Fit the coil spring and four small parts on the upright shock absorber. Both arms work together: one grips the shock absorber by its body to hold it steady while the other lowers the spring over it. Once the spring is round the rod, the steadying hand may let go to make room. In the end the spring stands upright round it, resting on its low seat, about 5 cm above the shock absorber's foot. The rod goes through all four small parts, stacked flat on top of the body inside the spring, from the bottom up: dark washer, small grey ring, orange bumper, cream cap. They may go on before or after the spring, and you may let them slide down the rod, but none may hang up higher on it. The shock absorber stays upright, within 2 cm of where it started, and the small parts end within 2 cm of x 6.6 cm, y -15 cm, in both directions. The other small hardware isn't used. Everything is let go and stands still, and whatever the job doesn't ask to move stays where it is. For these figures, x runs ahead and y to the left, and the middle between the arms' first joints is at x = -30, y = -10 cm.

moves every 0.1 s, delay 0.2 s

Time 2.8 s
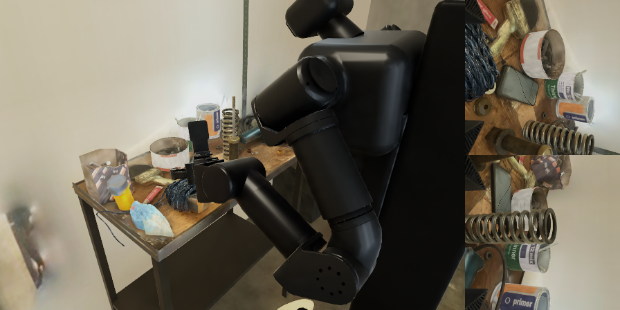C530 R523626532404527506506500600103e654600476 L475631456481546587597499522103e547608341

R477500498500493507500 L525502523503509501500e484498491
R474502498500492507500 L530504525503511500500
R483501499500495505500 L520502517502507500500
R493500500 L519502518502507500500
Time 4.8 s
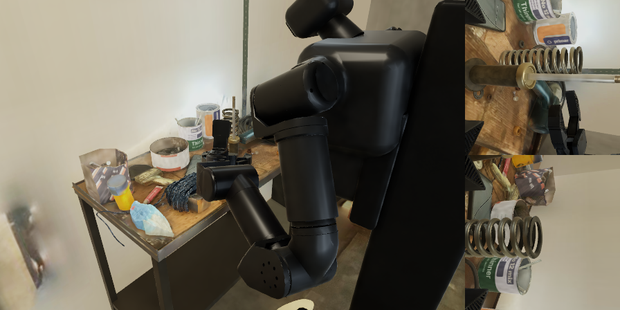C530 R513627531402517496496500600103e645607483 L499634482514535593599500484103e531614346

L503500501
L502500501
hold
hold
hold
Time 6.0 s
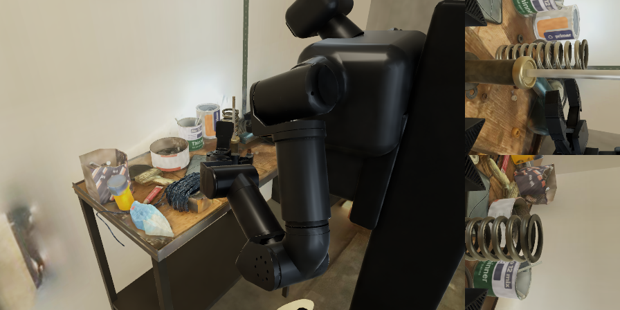C530 R503629531402518496496500600100e639611486 L502640491515534593599500484083e529618353

R485502499500500500493 L500502511501500500488
R488502499500500500495 L500503509500500500493
R490501500 L500502507
R493502500 L500501505e493500501
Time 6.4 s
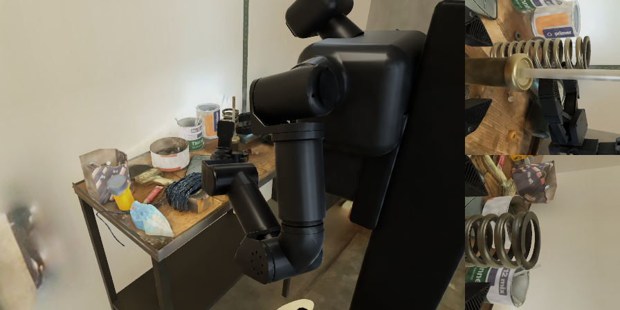C530 R497630530402518496496499600092e634613488 L502641496516534593599500483060e527619358

R495501500 L499501503e493499498
R495501500
R495501501
R495502501
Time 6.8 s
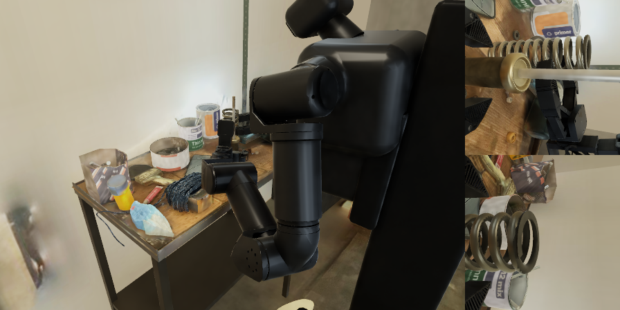C530 R494631530402518496496499600092e632614488 L502641498516534593599500483060e526620359

R495502500
R496501500
R498500500500500500460 L500500499500500500460
R500501501500500500460 L500500500500500500460
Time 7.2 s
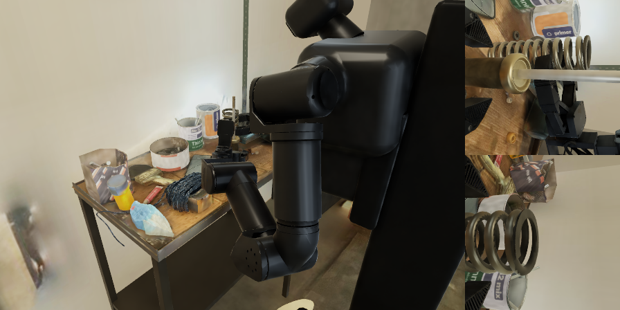C530 R492631530402517496495499600092e630615489 L502641498516534593599500483060e526620359

R500501501500500500460 L500500500500499500460
R500500500500500500460 L500500500500499500467
R500500500500500500460 L500500500500500500467e496499497
R500500500500500500460 L500500500500500500467e496499497
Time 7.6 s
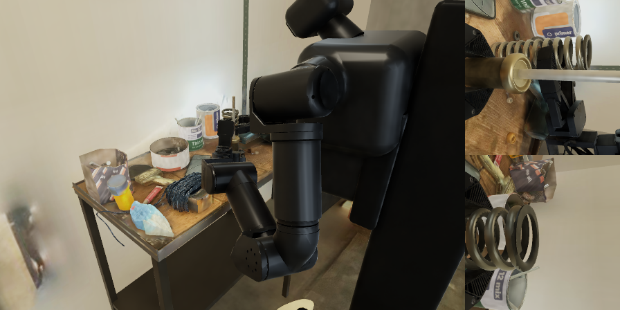C530 R492631530402517496495499600065e630615489 L502641498515534593599500484033e525620359

R500500500500500500460
hold
hold
hold
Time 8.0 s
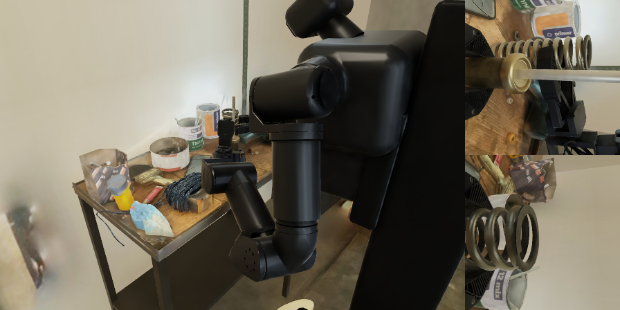C530 R492631530402517496495499600065e630615489 L502641498515534593599500484033e525620358

hold
R500492496
R499483491
R499463488
R500446488500498502490
R501436489501495502490
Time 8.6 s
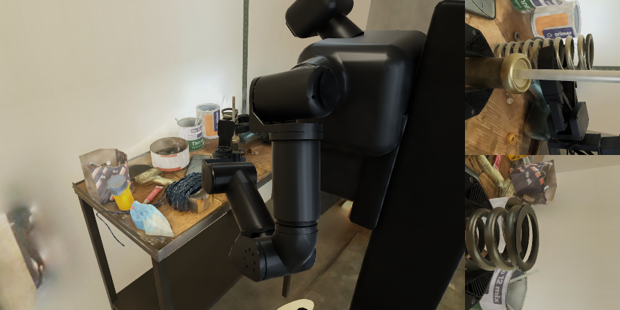C530 R492627527402519496496501600065e631614490 L502641498515534593599500484033e525620358

R501435492502494502490
R500432493503493502490
R500432492502492502490
R500430492503491503490
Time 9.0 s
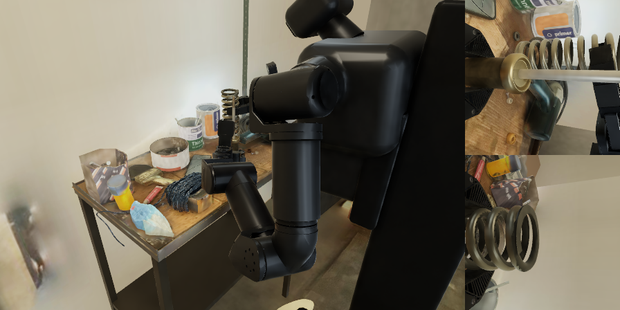C530 R493604522403520487487503599065e629612497 L502641498515534593599500484033e525620358

R501430493503491503490
R501431493503491503490
R500431494503492503490
R501433489503494503490
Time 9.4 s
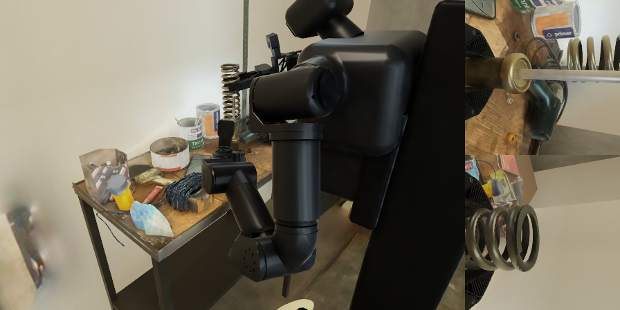C530 R493580517406519473474503596065e619609511 L502641498515534593599500484033e525620358

R502434486503495503490
R503439478502496504490
R503442475502498504490
R503457471502500504490e462478517
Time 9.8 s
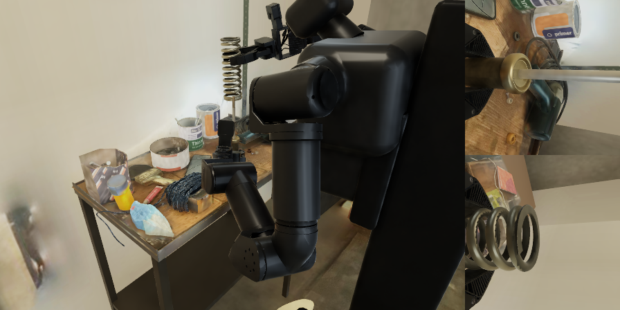C530 R494559509408520466465503594065e602602524 L502641498515534593599500484033e525620358

R503469471502501504490e491481516
R502487481
R501502484
R501513481e523509496
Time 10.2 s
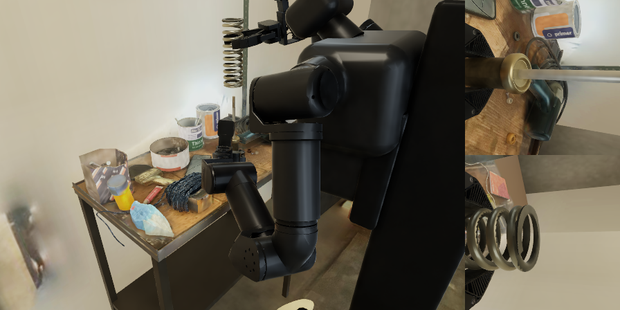C530 R496547497408518466465500594065e592597529 L502641498515534593599500484033e525620358

R502525483e528520485
R502536493
R502536496
R502535496e546519474
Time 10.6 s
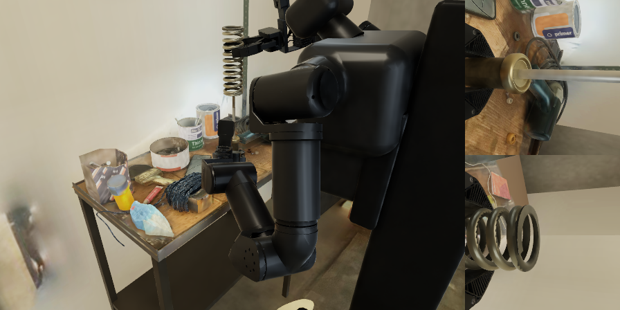C530 R495557493408519466466499594065e601601525 L502641498515534593599500484033e525620358

R502535497e557510478
R503541497
R503530495
R502523495
